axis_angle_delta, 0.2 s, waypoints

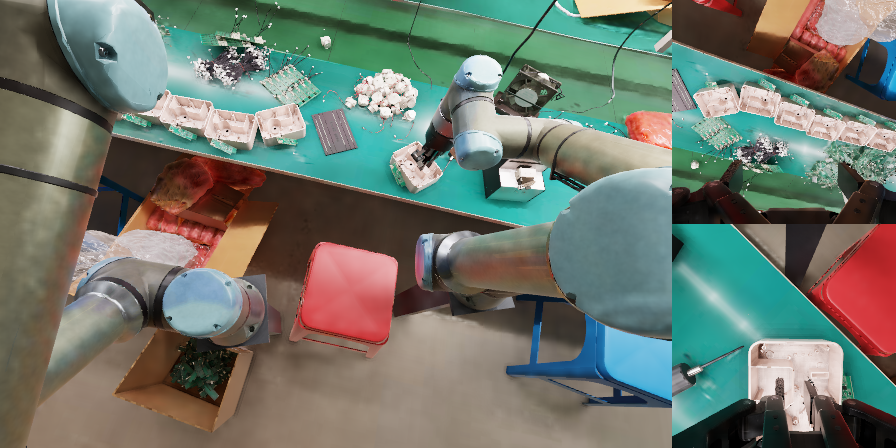R 321 -226 66, 1 0 -100, -40 92 -1, 21. L 373 369 424, 46 2 -89, -1 100 1, 87. Camera -87 121 790, 34 -11 -94, -13 -99 7

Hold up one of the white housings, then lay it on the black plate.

right position: -0.1 0.0 -1.3; gripper: 2.0
